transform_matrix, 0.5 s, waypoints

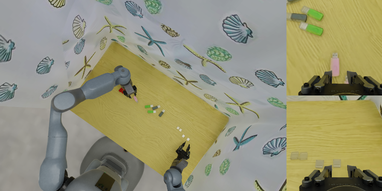R 483 -326 36, 71 -5 -71, -6 -100 1, 30. L 543 164 39, -17 -30 -94, -88 48 0, 29. Camera 468 23 1451, 9 6 -99, 56 -83 0
right matrix: 0.705 -0.065 0.706 0.483 -0.039 -0.998 -0.053 -0.326 0.708 0.009 -0.706 0.036; gripper: 0.030
left matrix: -0.446 -0.879 -0.166 0.543 -0.826 0.476 -0.303 0.164 0.345 0.002 -0.939 0.039; gripper: 0.029

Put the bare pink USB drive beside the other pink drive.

right matrix: 0.709 -0.057 0.703 0.433 -0.037 -0.998 -0.043 -0.319 0.704 0.004 -0.710 0.080; gripper: 0.031
left matrix: -0.446 -0.880 -0.161 0.542 -0.826 0.475 -0.303 0.199 0.344 -0.002 -0.939 0.098; gripper: 0.031
